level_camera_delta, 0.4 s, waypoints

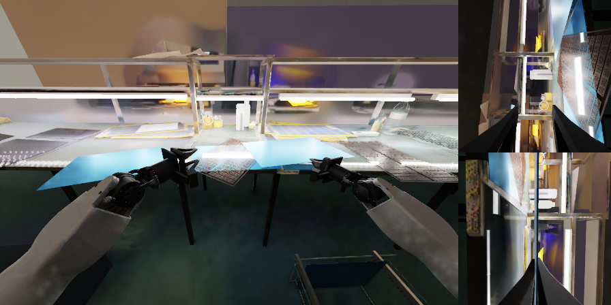R 360 313 549, -36 4 93, -1 -100 4, 3. L -114 230 433, 60 1 80, 0 100 -1, 40. Base. Camera 382, 0 45 89, 100 0 0

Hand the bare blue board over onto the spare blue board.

R353496517501476500497 L500500500500500500501
